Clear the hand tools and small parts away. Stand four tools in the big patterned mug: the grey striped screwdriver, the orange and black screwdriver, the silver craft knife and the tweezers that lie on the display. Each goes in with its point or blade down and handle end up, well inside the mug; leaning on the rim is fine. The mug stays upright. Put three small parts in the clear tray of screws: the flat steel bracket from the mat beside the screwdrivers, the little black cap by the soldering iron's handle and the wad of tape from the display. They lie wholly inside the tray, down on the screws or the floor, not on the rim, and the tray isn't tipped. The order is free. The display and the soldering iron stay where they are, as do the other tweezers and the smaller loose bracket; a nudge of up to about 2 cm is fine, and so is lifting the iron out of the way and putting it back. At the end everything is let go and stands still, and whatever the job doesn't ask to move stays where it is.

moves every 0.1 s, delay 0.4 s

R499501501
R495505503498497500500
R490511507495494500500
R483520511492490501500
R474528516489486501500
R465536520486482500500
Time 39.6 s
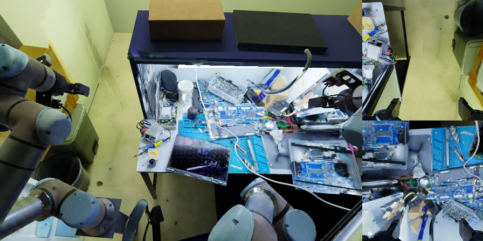C557 R630637355504586550400501507088 L405643371502589546400499506088

R454545523482478499500
R444553524480474497500
R433560524477470495500
R421567523476466493500
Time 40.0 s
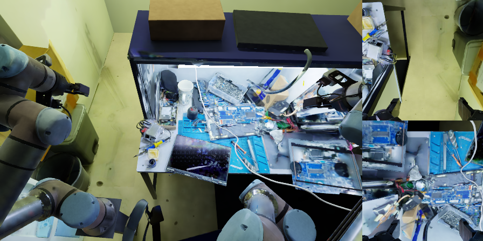C557 R626641357500589545400500500088 L405643371502589546400499506088

R411573519474463490500
R401578513474460487500
R421561508480469489500
R415564501481467486500
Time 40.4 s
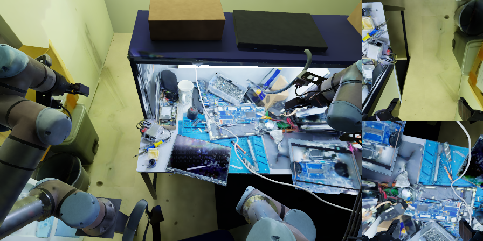C557 R614653363493595530402499479088 L405643371502589546400499506088

R409567494482465484500
R398575485481460481500
R418560485485468484500
R412563477486465482500
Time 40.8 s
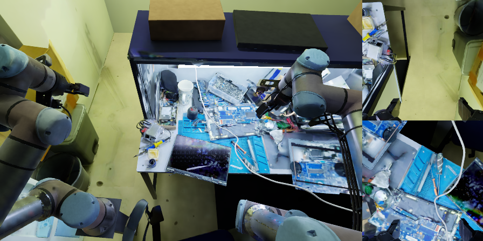C557 R593670367495600507413499451088 L405643371502589546400499506088

R409566469487463480500
R402572459488459477500
R423557465491467482500
R422559458492466481500
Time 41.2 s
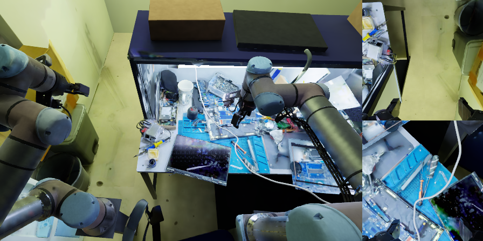C557 R571686366509599492431500428088 L405643371502589546400499506088

R425559452494466480500
R423562444495463479500
R425562439496462478500
R431559437498463479500
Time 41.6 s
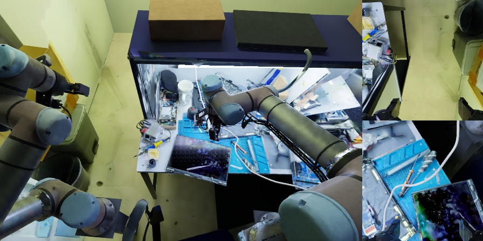C557 R552700359526596487453501412088 L405643371502589546400499506088

R440553440499467481500
R450546446500471484500
R461537455500477487500
R473527467500483491500
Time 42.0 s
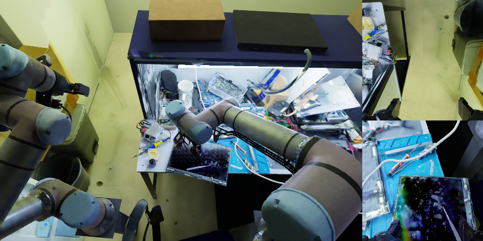C557 R531716346546588494484501401088 L405643371502589546400499506088

R483517479500489494500
R490510488500494497500
R495505494500497498500
R497502497
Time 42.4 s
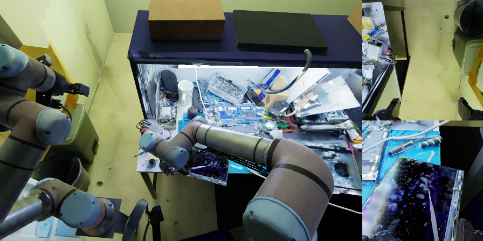C557 R519727334557582505507500400088 L405643371502589546400499506088

R498501499
hold
hold
hold
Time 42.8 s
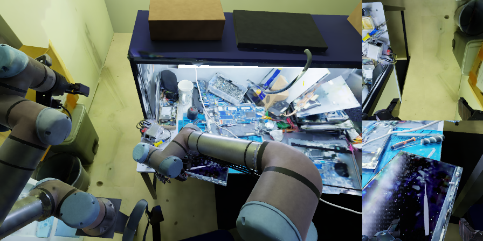C557 R515731329561579510516500401088 L405643371502589546400499506088

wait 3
R503503501500499501460
R505506502500499501460
R507508502500499501460
R508508503
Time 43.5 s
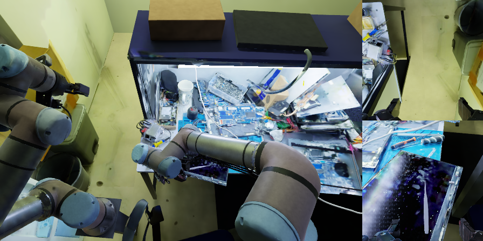C557 R515731329561578510517500401088 L405643371502589546400499506088

R508508503500499500460
R507508503500498500462
R507507503500498500470
R506507502500498500470
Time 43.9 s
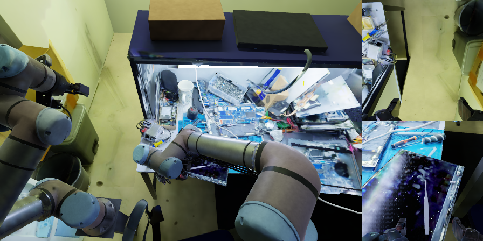C557 R515732329561579510517500401072 L405643371502589546400499506088

R506507502500499500485
R505506502
R505505501
R505505501
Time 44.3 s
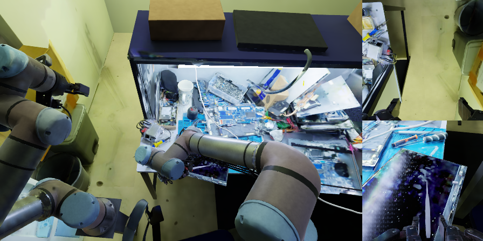C557 R517734330560579511518500402033 L405643371502589546400499506088

R505504501
R505504501
R504504501
R504504501
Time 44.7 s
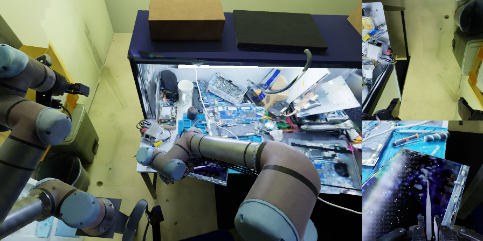C557 R518735331560579512519500402018 L405643371502589546400499506087

R504504500
R504503500
R505503500
R505503500
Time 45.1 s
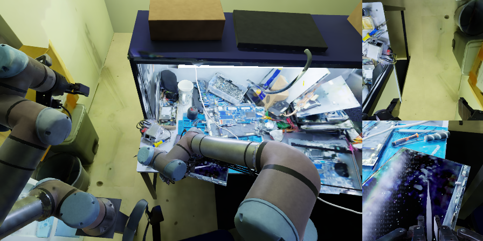C557 R519736331560579512519500402018 L405643371502589546400499506087

R505503501
R504503501
R504503501
R503502501
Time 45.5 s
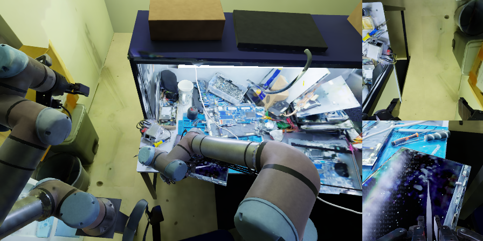C557 R519737331560579512519500402018 L405643371502589546400499506087

R503501500
R502501500
hold
hold
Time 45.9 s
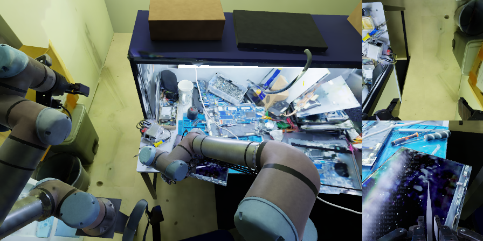C557 R520738331560579512519500402018 L405643371502589546400499506087

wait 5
R500501500
hold
R500502500
R500503500
R500503500
R500503500
R500504500
R500504500
R500504500
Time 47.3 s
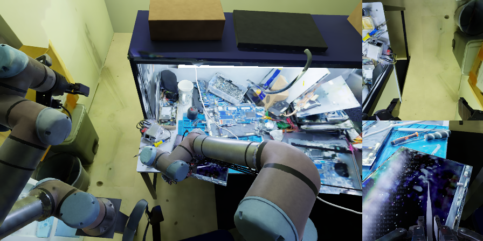C557 R521738331560579512519500402018 L405643371502589546400499506087

R500504499
R500503499
R500503499
R500503499
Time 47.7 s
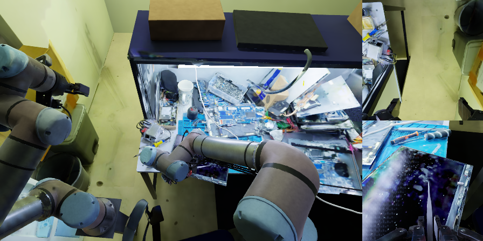C557 R521739331560579512519500402018 L405643371502589546400499506087

R500503500
R500504500
R500500500
hold
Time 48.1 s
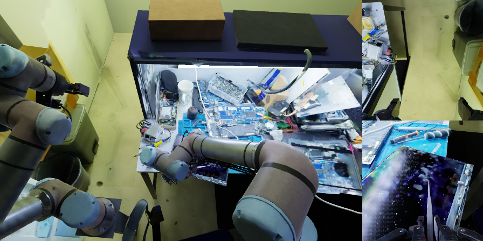C557 R521739331560579512519500402018 L405643371502589546400499506087

R500499500
R500498499
R500497499
R499496499
R499496499
R499497500
R498498500
R498499500
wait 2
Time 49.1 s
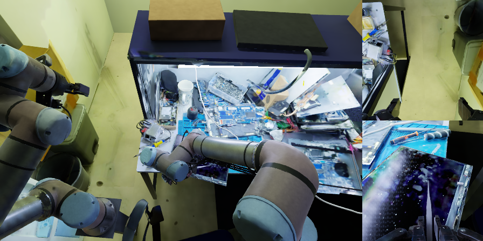C557 R521739331561579512519500402018 L405643371502589546400499506087

hold
hold
hold
hold
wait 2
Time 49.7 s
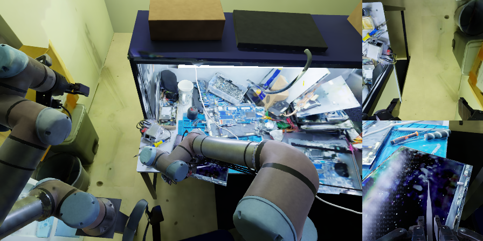C557 R521739331560579512519500402018 L405643371502589545400499506087

hold
hold
hold
R502501500
R502502500
R502502500500500500489
R502502500500500500489
R502501500500500500489
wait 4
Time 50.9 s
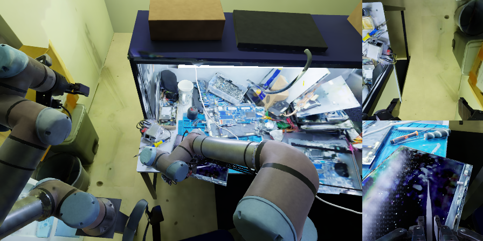C557 R521739331560579512519500402013 L405643371502589545400499506087

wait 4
R500488500
R500475500
R509458514505503505500
R517444528510507510500
R525435540515510515500
R532431548518512518500
R526446538514510515500
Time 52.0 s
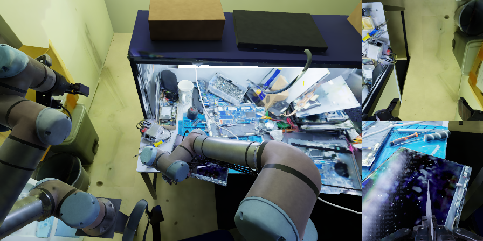C557 R521738331560579512519500402007 L405643371502589545400499506087

R528444540515510516500
R529442542516511516500
R532436547518512518500
R534431551519513520500
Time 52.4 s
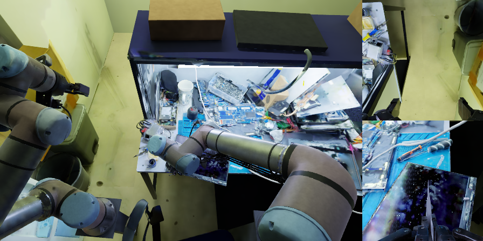C557 R526723339553583516511512401007 L405643371502589545400499506087

R527446540515510516500
R519463527510507511500
R511479515506504506500
R505489507503502503500
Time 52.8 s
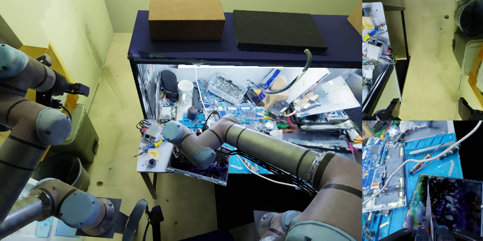C557 R533709349543587524500526403007 L405643371502589545400499506087

R502495503
R501497502
hold
hold
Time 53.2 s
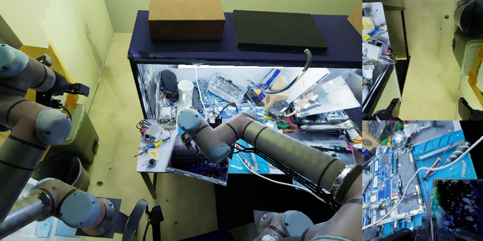C557 R539698357536588530490536407007 L405643371502589545400499506087

hold
hold
hold
R498501501
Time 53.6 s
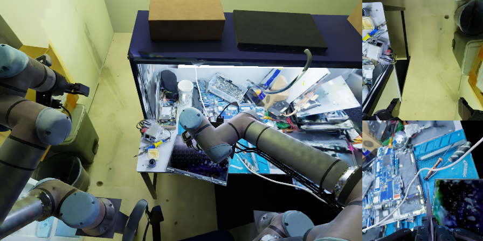C557 R539697358535589531489536408007 L405643371502589545400499506087

R496501505502501502500
R491502513505503504500
R485502522509505507500
R480503531512508510500
R475503540515510513500
R471502548518512516500
R467501554521514519500
R465499559524515522500
R463497563526516525500
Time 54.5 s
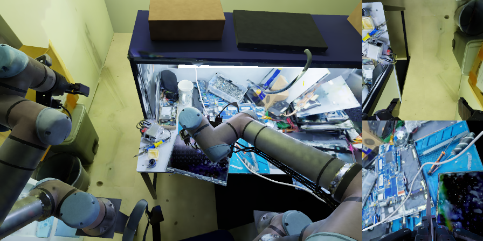C557 R537698362532588535484541410007 L405643371502589545400499506087

R463494565527517528500
R464491566528517530500
R466489565529518532500
R468486562529518534500
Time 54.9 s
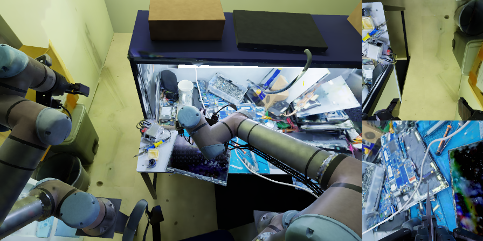C557 R529698375524585547468552421007 L405643371502589545400499506087

R472484559529517535500
R475482554529516536500
R479480549528515537500
R483479543527514537500
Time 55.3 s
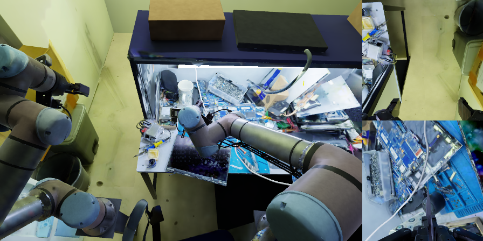C557 R521696391512576564445559441007 L405643371502589545400499506087

R488479537526513536500
R492479531525511536500
R495480525524510534500
R498481519523508533500
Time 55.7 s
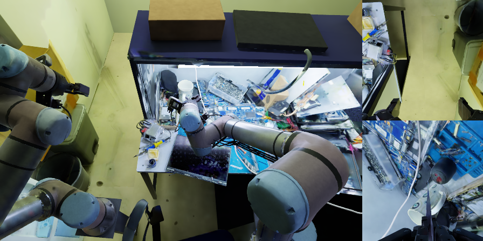C557 R515692404502560580422551464007 L405643371502589545400499506087

R501482514521507530500
R503484510519506528500
R504486507516505524500
R505489504514503521500
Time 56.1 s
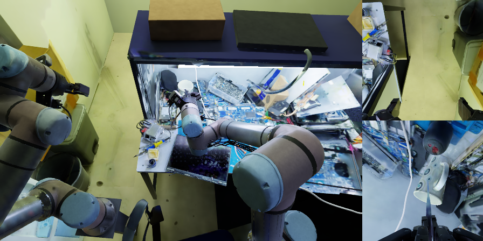C557 R512687412497543590408534480007 L405643371502589545400499506087

R504492502511502517500
R504494501508502512500
R502497500505501508500
R502498500503501504500
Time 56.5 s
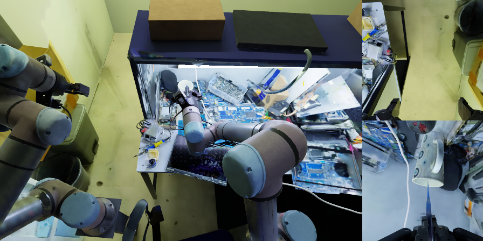C557 R513683415493524597401512490007 L405643371502589545400499506087

R501500500
hold
hold
hold
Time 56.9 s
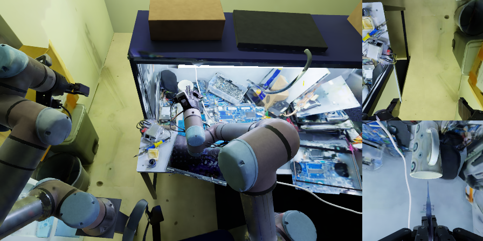C557 R513681415493516599400502492007 L405643371502589545400499506087

hold
hold
hold
hold
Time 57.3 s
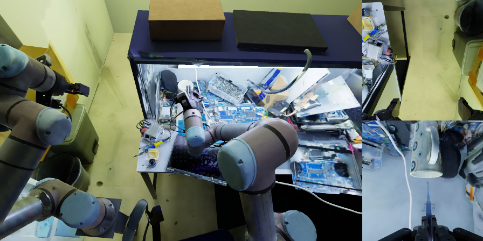C557 R514681415493514599400500493007 L405643371502589545400499506087

R500500506
R500501512499500500500
R500501518
R500502518498500500500
R500503520497500500500
R500504521496500500500
R500504523496500500500
R501504520496500500500
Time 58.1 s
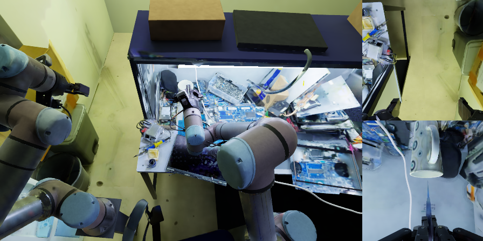C557 R513681418493514599400500493007 L405643371502589545400499506087

R500506520495500499500
R500507520494500499500
R499509521493500499500
R500508519494500499500
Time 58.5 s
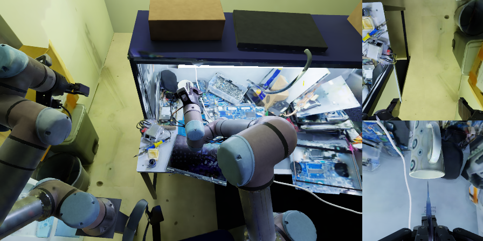C557 R513682422493517598400500493007 L405643371502589545400499506087

R500511518492500499500
R500513517491500499500
R499515517489500499500
R499513514490500500500
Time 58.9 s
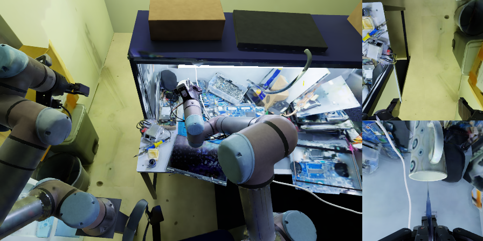C557 R513683427493522597400500493007 L405643371502589545400499506087

R499513514490500500500
R500514513489500499500
R500516514488500499500
R500514512489500499500
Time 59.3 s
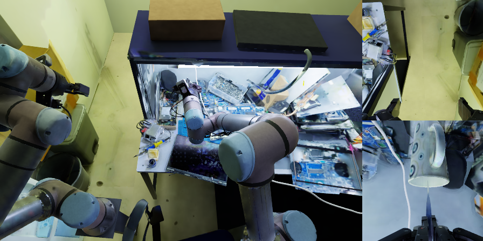C557 R513687431493529596400500493007 L405643371502589545400499506087

R500515512488500499500
R500516512488500499500
R500517512487500499500
R500515511489500499500
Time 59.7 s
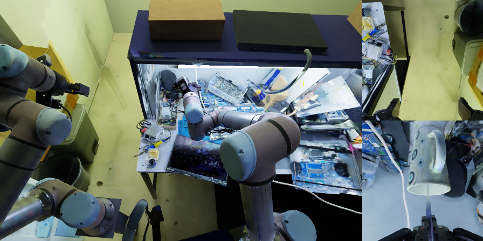C557 R513690434494536593400500493007 L405643371502589545400499506087

R500515511489500499500
R500516511489500499500
R500517512488500499500
R500516511490500499500
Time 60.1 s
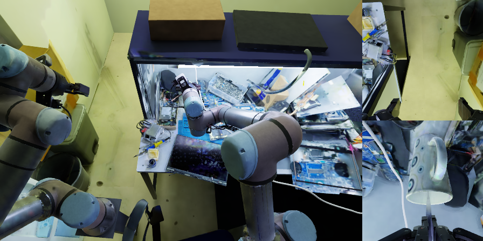C557 R513695437494547588400500493007 L405643371502589545400499506087

R500518511489500499500
R500519511489500499500
R500520512488500499500
R500517510489500500500
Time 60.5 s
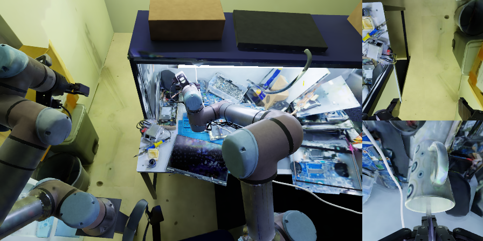C557 R513698439494554584400500493007 L405643371502589546400499506087

R500518511489500499500
R500519511489500499500
R500520512489500499500
R500518510490500499500
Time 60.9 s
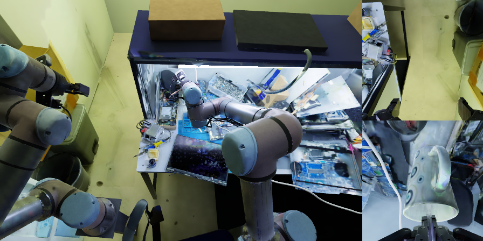C557 R512703442495562578400500493007 L405643371502589546400499506087

R500513507493500500509
R500508505495500500509
R500504503497500500509
R501502502499500500509
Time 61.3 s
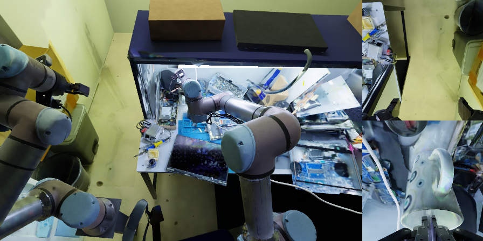C557 R512708445495569572400500493007 L405643371502589546400499506087

hold
hold
hold
hold
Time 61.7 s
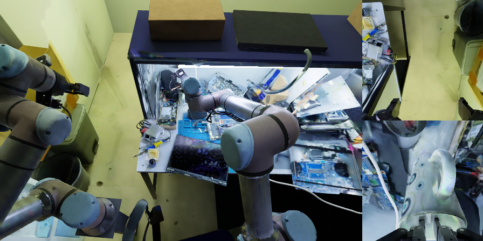C557 R512710446495573569400500493016 L405643371502589546400499506087

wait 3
R500491490506500501500
R501481482513500501500
R502471474520500502519
R502461468525500502519
R512450462528500503519
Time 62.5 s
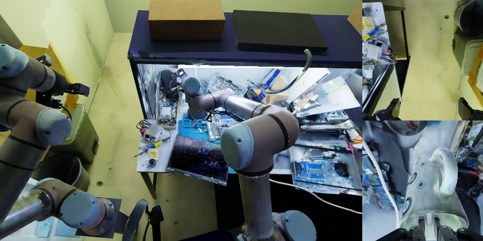C557 R512710447495572569400500493016 L405643371502589546400499506087

R522440457531500503518
R531431453532500503500
R527444462525500503500
R530441460525500503500
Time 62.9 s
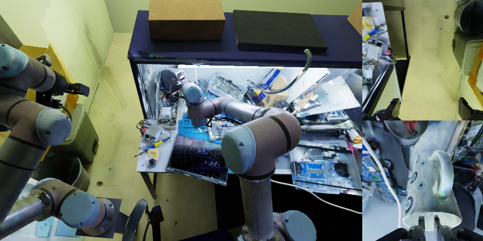C557 R513705442494562578400500493024 L405643371502589546400499506087

R532439459526500503500
R536432456528500503500
R530445464523501502500
R522460474516501501500
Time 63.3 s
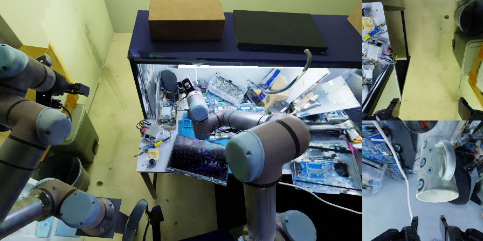C557 R518691432493541591400500492035 L405643371502589546400499506087

R513476484509501501500
R507487492505500500500
R503493496
R502496498
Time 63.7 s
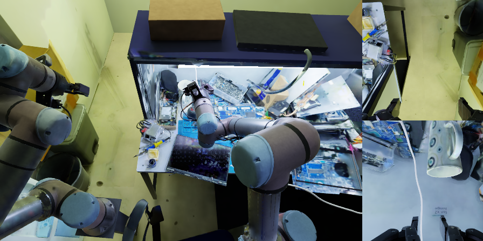C557 R525679423492523597400500492035 L405643371502589546400499506087

R500498499
hold
hold
hold
